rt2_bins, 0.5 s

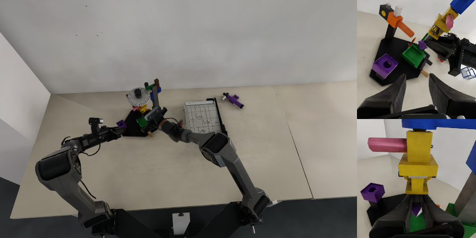R 471 136 90, 69 68 -26, 71 -71 4, 15. L 378 252 106, 59 -63 -51, -40 -78 49, 35. Camera -130 5 992, 53 -3 -85, -6 -100 0

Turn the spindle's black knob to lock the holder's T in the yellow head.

0 128 128 133 128 128 128 255 128 128 128 128 128 128 164
